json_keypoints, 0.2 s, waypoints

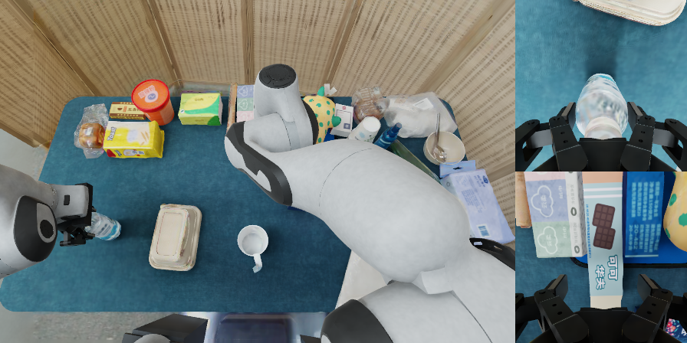R 599 29 106, 1 1 -100, 13 -99 -1, 80. L 315 463 125, 0 1 -100, -95 -31 0, 58. Camera 242 10 845, 36 5 -93, 15 -99 0
{"right": {"points": [597.8, 28.1, 226.0, 592.7, 78.9, 106.5, 605.2, -20.0, 105.5]}, "left": {"points": [314.8, 462.7, 245.0, 278.1, 451.3, 124.8, 352.1, 475.4, 125.1]}}

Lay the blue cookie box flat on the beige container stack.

{"right": {"points": [591.3, 25.1, 216.9, 584.5, 74.8, 97.1, 596.2, -24.3, 96.8]}, "left": {"points": [313.5, 462.0, 244.0, 295.2, 456.4, 124.0, 331.4, 468.2, 124.0]}}
